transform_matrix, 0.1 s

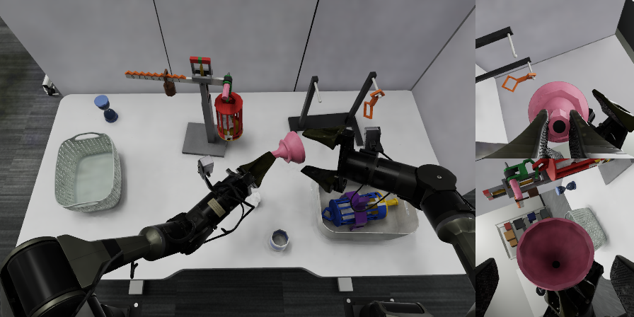R 304 -136 292, 48 83 -28, -38 -10 -92, 91. L 295 -50 281, 66 -74 11, -32 -14 94, 16. Camera -1 11 857, 46 0 -89, -1 -100 0
right matrix: 0.792 -0.378 0.480 0.304 -0.550 -0.098 0.830 -0.136 -0.267 -0.921 -0.285 0.292; gripper: 0.091
left matrix: 0.679 -0.321 0.660 0.295 0.655 -0.142 -0.743 -0.050 0.332 0.936 0.114 0.281; gripper: 0.016

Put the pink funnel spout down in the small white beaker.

right matrix: 0.785 -0.371 0.496 0.313 -0.566 -0.105 0.818 -0.128 -0.252 -0.923 -0.292 0.287; gripper: 0.092
left gripper: 0.000
